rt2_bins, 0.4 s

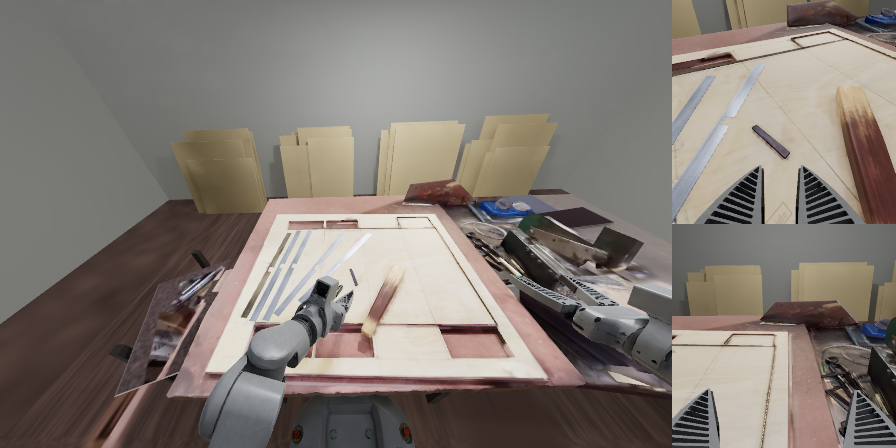R 355 -487 201, 94 0 -35, -1 -100 -2, 119. L 408 11 87, 72 -40 -57, -50 -87 -1, 29. Base. Camera 67 26 632, 79 1 -62, -1 -100 -3

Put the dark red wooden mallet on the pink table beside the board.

0 128 128 128 128 128 128 2 123 113 128 125 129 123 182 128 128 128
